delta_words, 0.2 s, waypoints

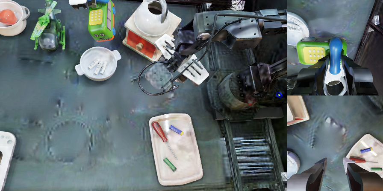R 176 541 273, -1 100 0, 69 0 -72, 29. L -59 514 478, 36 91 20, -8 -19 98, 21. Camera 713, 16 92 35, 99 -17 0

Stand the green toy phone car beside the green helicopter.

R right 0 tipaway 0 open 1 L right 1 down 19 away 24 tipnear 4 tipleft 9 close 21
